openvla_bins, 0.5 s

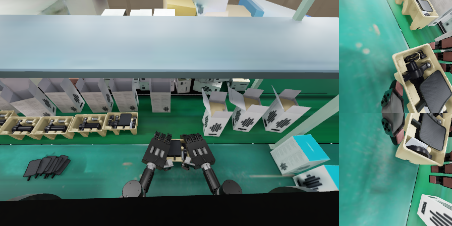R 105 261 868, -84 5 54, 49 -36 80, 101, tips -44 83 163, 45 199 217, 26 222 191, 19 238 158. L -43 256 869, 74 21 64, 46 54 -71, 101, tips -43 -88 160, 46 -208 204, 21 -229 178, 12 -243 145. Base. Camera 938, 1 -61 -79

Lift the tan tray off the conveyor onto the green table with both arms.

128 130 131 128 128 128 218 128 128 128 128 128 128 128 128 128 128 128 128 128 130 131 128 128 128 208 128 128 128 128 128 128 128 128 128 128 128 128 128 128 128
